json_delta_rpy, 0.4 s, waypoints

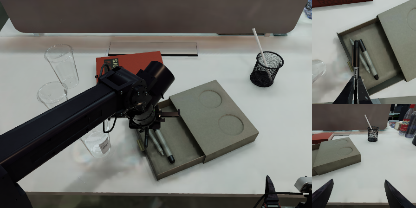R 240 -296 108, 97 3 -23, 2 -100 -4, 87. L 386 43 135, 39 -5 -92, 0 -100 5, 9. Camera -1 2 698, 62 3 -78, 2 -100 -1

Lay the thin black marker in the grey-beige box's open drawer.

{"left": {"position": {"x": 9.3, "y": -75.3, "z": -68.7}, "rotation": {"roll": -3.5, "pitch": -1.4, "yaw": 24.4}, "grip": 0.00}}
